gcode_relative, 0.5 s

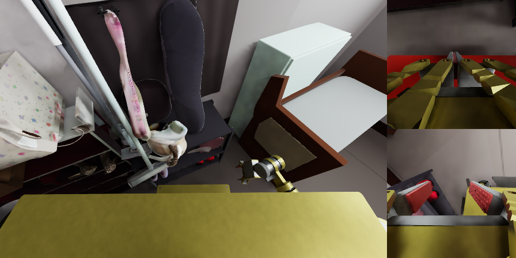R 298 -298 -288, 13 16 -98, -99 3 -13, 70. L 61 509 -547, 37 13 -92, 32 -95 -1, 0. Base. Camera 63 -2 596, 55 0 -83, -1 -100 0

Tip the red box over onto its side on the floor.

T1 G91 G1 X0.0 Y0.0 Z0.0 A0.0 B0.0 C0.0 S71.7
T2 G91 G1 X3.6 Y1.1 Z-2.1 A-0.1 B0.7 C0.1 S0.0
